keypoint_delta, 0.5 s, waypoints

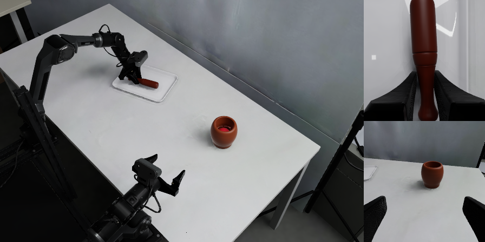R -45 951 623, 55 20 81, 83 0 -56, 100. L -201 1093 1177, 36 91 -19, -42 -2 -91, 22. Camera 1132, 0 76 65, 100 0 0

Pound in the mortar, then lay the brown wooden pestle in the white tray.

R500500500 L499516500512498519493498480
